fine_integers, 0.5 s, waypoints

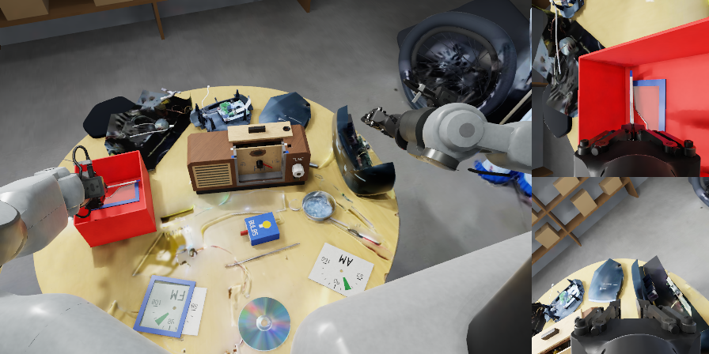R 543 -251 256, 78 -3 -62, -41 -78 -47, 23. L 706 398 71, 62 -16 -76, -77 4 -64, 4. Camera -6 195 891, 58 -20 -79, -33 -94 0
54312,-25144,25598,-24618,8823,-12070,2335,70588,39821,7082,-17757,19560,-8075,362

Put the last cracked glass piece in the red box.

54304,-25142,25592,-24621,8836,-12063,2438,70765,39664,7213,-17758,19528,-8158,0
